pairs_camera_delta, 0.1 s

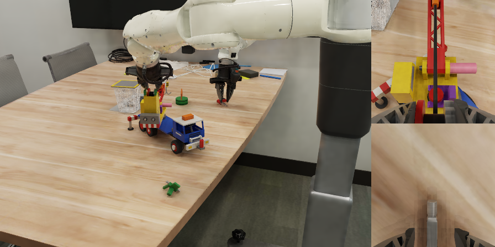R 164 -104 1566, -3 93 36, -90 13 -42, 25. L -111 -117 1223, 5 47 88, 100 3 -7, 28. Camera 529, -1 -93 -38

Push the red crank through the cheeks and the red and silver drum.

R: position x=-1 y=+6 z=+3 rotation rx=+0.1 ry=+0.0 rz=+0.1 grip=-1 | L: position x=+0 y=+0 z=+0 rotation rx=-0.1 ry=+0.0 rz=+0.0 grip=-12
